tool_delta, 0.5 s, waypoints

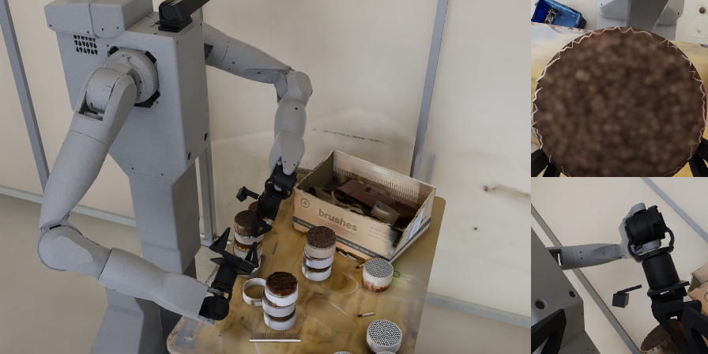R -70 1122 1329, 33 -51 80, 79 61 6, 90. L -23 1216 1508, -37 93 8, 21 0 98, 90. Camera 1403, 0 56 83, 100 0 0

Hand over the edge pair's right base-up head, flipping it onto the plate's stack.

R498500500500500500500 L505506427504500496499
